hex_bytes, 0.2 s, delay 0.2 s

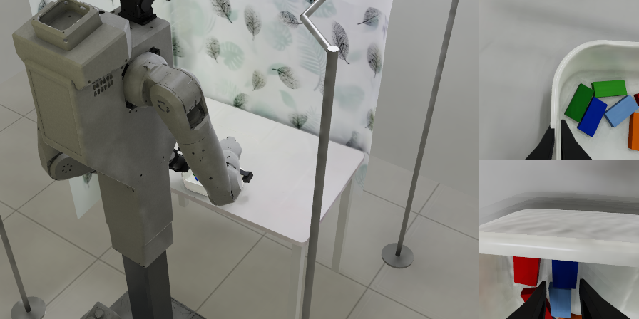R -55 1901 2030, -5 99 14, -40 11 -91, 28. L -209 1865 2088, 36 77 53, 90 -13 -42, 5. Base. Camera 1922, 0 66 75, 100 0 0

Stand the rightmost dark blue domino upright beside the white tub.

85A8058007FE809802B1D800800800800800800FB9800800800
